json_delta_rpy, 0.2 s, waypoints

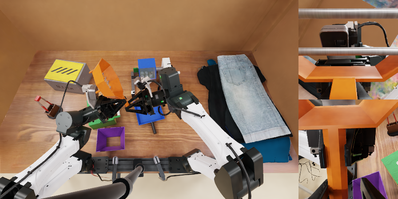R 187 26 296, -21 96 -17, 84 9 -53, 31. L 196 46 328, 27 -92 29, -86 -10 51, 16. Camera -48 -50 805, 46 0 -89, 0 -100 0

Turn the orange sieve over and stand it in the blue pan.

{"right": {"position": {"x": -0.8, "y": 1.0, "z": 9.0}, "rotation": {"roll": 0.7, "pitch": -1.0, "yaw": 0.5}, "grip": 0.34}, "left": {"grip": 0.00}}
